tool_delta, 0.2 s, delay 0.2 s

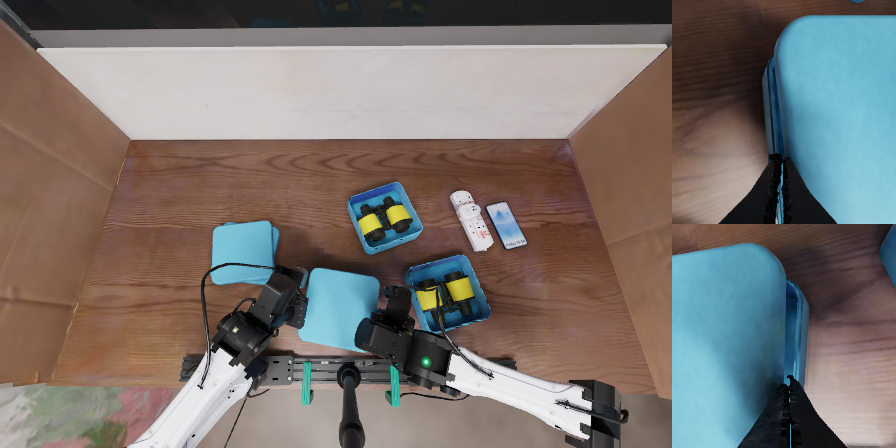R 101 773 70, -16 87 47, 96 24 -12, 0. L -96 779 107, 34 86 37, 92 -23 -30, 0. Camera 898, -1 93 38, 100 1 0

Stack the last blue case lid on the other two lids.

R508473480511500502500 L516518482491504503500
